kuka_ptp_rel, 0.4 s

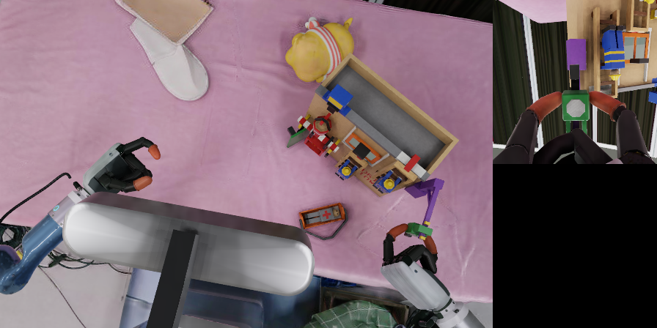R joints 22 -55 -16 -80 -120 102 -66, 320 -335 269, 96 -16 -22, 18 98 3, 29, tips 28 103 115, 23 127 139, 4 69 73, -14 77 67, -32 79 67. L joints -23 -68 -6 -109 93 63 -88, 334 159 311, 9 -91 42, 95 -4 -30, 37, tips -17 92 121, -3 124 150, 7 71 81, 25 77 72, 45 80 77. Camera 228 -36 1111, 18 4 -98, 20 -98 0

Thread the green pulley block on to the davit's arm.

R: PTP_REL {A1 0.02, A2 0.10, A3 0.02, A4 0.02, A5 -0.12, A6 0.00, A7 0.05}
R: GRIP(44.9)
R: SET_thumb({thumb_x 0.1, thumb_y -2.9, thumb_z 3.8})
R: SET_index({index_x 0.0, index_y 3.3, index_z 0.7})
L: GRIP(40.5)
